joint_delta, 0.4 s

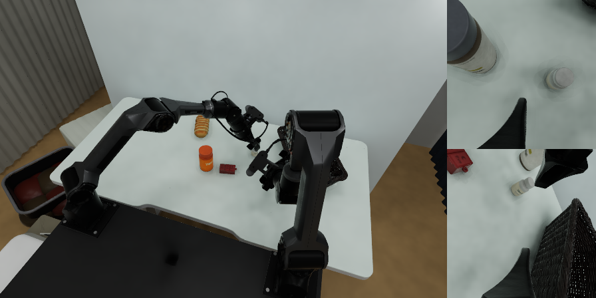R joints 17 111 -17 3 -59 -59, 344 -188 144, 84 21 -50, 54 -41 73, 79. L joints -39 145 -117 5 38 -5, 474 -68 100, 39 -30 -87, -62 -79 0, 89. Camera -296 -210 846, 67 22 -72, 31 -95 1

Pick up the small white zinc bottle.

R500500500500500500501 L501504497498494500497
